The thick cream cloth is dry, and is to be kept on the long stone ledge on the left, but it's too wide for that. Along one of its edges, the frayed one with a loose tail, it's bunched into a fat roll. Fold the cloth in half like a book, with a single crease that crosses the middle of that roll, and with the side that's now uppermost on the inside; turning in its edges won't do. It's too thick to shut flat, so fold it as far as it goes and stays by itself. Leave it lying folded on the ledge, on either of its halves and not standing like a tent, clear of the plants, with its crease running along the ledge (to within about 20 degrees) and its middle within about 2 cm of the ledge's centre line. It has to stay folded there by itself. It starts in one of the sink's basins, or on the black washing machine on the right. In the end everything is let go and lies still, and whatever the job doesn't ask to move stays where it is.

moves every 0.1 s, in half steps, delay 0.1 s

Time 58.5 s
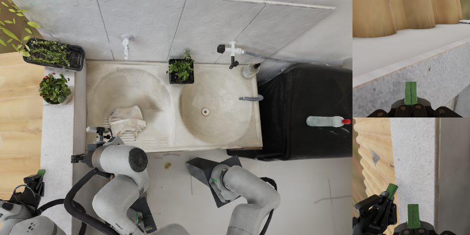C578 R434709239430572500572570500000e560672153 L391735223494572569493431572000e475629121

R558604601475544474500e477480545
R571618611472552472500e476468557
R585626613468558469500e476460567
R598630609466562469500e479452574
R609632598464566469500e482446580
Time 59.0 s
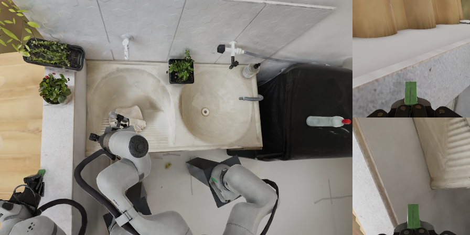C578 R448731259447584510580553471000e556671159 L390735223493572569492431572001e475628121

R617632589466568469500e488440585
R622628576468570467500e491438590
R623622560470570469500e497434592
R621614546474568472500e503432595
R615604531477566475500e508430598
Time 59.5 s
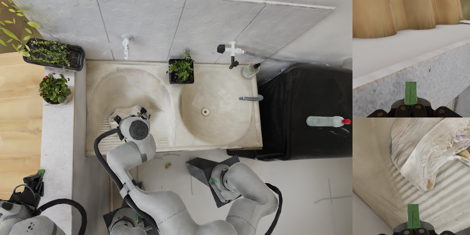C578 R473758276476596515570528434000e553665171 L390735223493572569493431572001e475628121

R607592517479562477500e516430599
R594578505483560479500e522428600
R579562497488556484500e528428599
R562548489491552491500e535430596
R547536480495546495500e542430591
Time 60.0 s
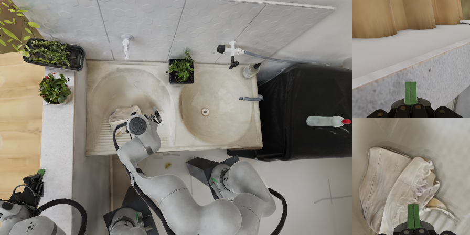C578 R492776280500599515548513413000e554657185 L390735223493572569493431572001e475628121

R534524475496542499500e546432587
R522512471497538504500e551436582
R512502469499536508500e554438576
R504492470498534512500e557442571
R498484469500530516500e558446563
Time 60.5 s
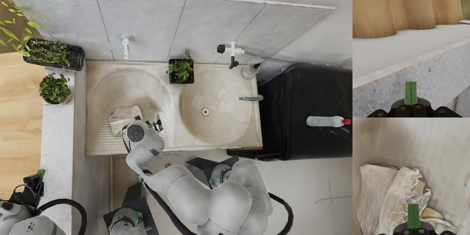C578 R494780275505598518533515407000e559648197 L390735223493572569493431572000e475628121

R494478469500528516500e557450557
R494474471499526518500e556456548
R494474471499524518500e552460544
R497474475500522516500e547466537
R503478480498520514500e542472532
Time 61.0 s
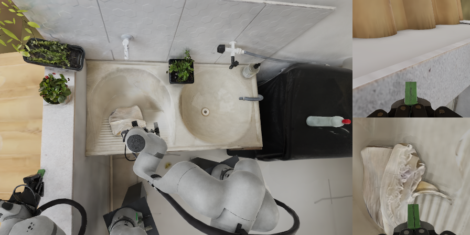C578 R487775269496598521523522405000e567642204 L390735223493572569493431572000e475628121

R506482485496518512500e536476527
R513488492497518510500e529482522
R520496501497516506500e521488519
R527504506496516501500e514492514
R531512510496516499500
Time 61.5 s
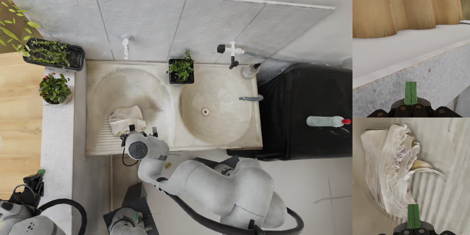C578 R483770264488597522519524405000e572638207 L390735223493572569493431572001e475628121

R533514513496514497500
R532516515496514497500
R530516514496514497500
R527512512496512497500
R517508507496508497500
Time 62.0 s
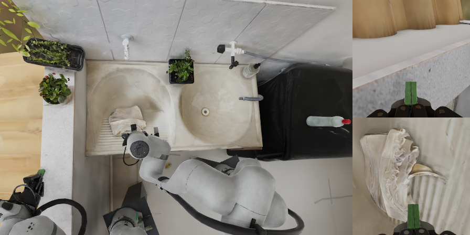C578 R485771265489597522516524404000e573638207 L390735223493572569493431572001e475628121

R508502501
hold
R501498496
hold
hold
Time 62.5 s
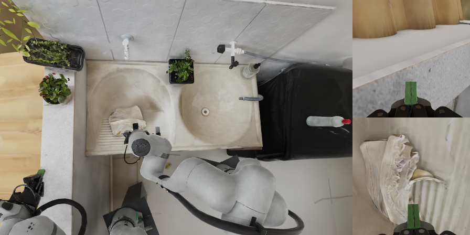C578 R486772266490597521513522403000e573638208 L390735223493572569493431572001e475628121

hold
hold
hold
hold
hold
L518474505500500500540
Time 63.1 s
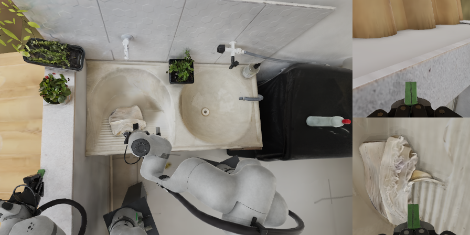C578 R487772265490597521513522403000e573637208 L390735223493572569493431572001e475628121

L533450509500500500540
L543432510500500500540
R495512505502500500540 L559428508500498500540
R495526509502500500540e472518486 L572434508498498500540
R494530511502500500540e466522483 L568452504498498500540
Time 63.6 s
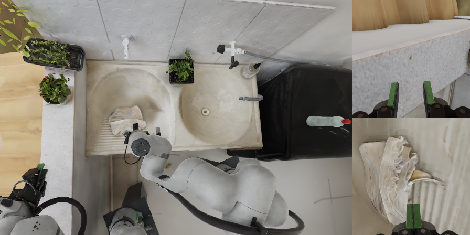C578 R487772265490597521513522403007e573638208 L396726227494573569493431572037e481629119

R492540515502498500540 L576474507494496497540
R487544518504496501540 L579494511489494494540
R485542522506496501540 L575504513487494494530
R482544524506496501535 L576512517485494494521
R482544524504498503526 L576518519483492493512
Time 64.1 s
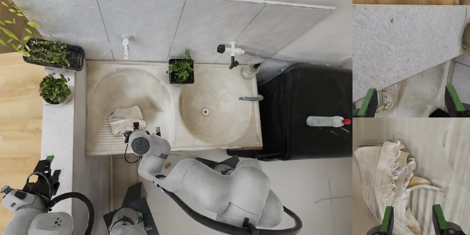C578 R487777266492598520513521403052e569640207 L410722233496575566490434575084e491632116

R480544523504498503517 L574520519483492493500
R482544524504498503508e456536498 L576522521483492493500
R482546524e456538498 L576522523482492495500
R482546524504496503500 L572520522482492495500
R483546522504496503500 L573524527482492495500
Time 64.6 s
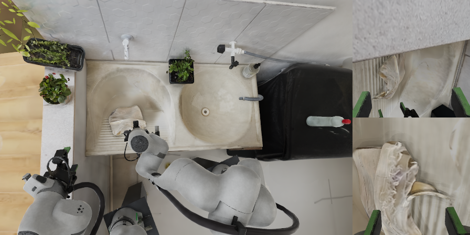C578 R487783268492598520512521403074e564644207 L425725240499581559484442580091e495632118

R483548522504496503500 L572528531483492493500
R483544522504496503500 L566528530483494493500
R483546522504496503500 L563536537483494493500
R483546522504498503500 L558540547483494493500
R485544520 L548538545485494494500
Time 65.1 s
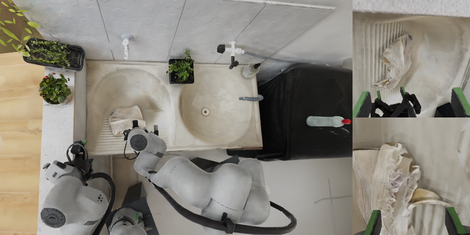C578 R486789269492598520513521403074e560648208 L439730246501586551480450584091e497631122

R485546520503498505500 L541548552486494496500
R485548520503496505500 L532556557488494498500
R487544520504496503500 L524556556490494499500
R486538524 L520564559492496499500
R486532526 L515570565492496499500
